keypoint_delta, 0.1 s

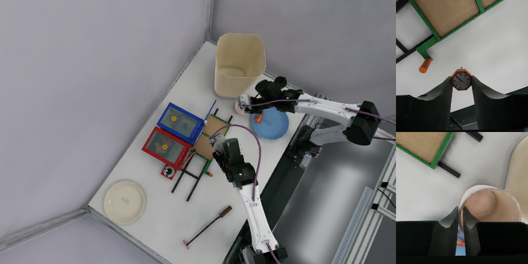R 241 901 274, -64 77 -2, -7 -3 100, 5. L 123 841 20, -16 94 30, 85 -3 53, 29. Camera 986, 0 98 18, 100 0 0

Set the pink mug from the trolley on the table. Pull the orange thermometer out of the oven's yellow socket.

R498508501501499498501500488 L526517500488510457539508487
